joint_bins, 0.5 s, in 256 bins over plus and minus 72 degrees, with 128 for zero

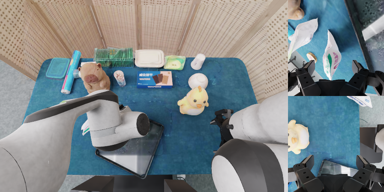R joints -1 -41 -1 -154 -1 111 46, 319 -261 299, -4 -1 -100, -100 4 4, 85. L joints 6 6 -33 -149 53 122 -71, 373 200 102, 9 67 -73, -66 -51 -55, 76. Camera 276 -25 765, 36 2 -93, 5 -100 0

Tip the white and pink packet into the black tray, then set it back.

128 128 128 128 128 128 128 255 125 116 128 129 117 123 139 229
